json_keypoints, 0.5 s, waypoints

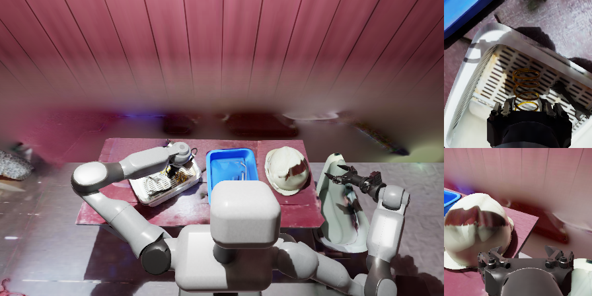R 418 -561 124, 70 41 -58, 50 -86 0, 89. L 432 250 39, 11 20 -97, -87 48 0, 50. Camera -130 24 1178, 54 -2 -84, -1 -100 2
{"right": {"points": [334.0, -610.0, 193.8, 390.9, -513.8, 123.8, 446.0, -608.3, 124.3]}, "left": {"points": [418.0, 225.7, 155.9, 400.9, 267.1, 39.1, 462.3, 233.1, 39.2]}}

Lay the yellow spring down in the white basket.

{"left": {"points": [415.1, 222.7, 144.5, 404.5, 263.0, 28.3, 454.9, 234.3, 28.2]}}
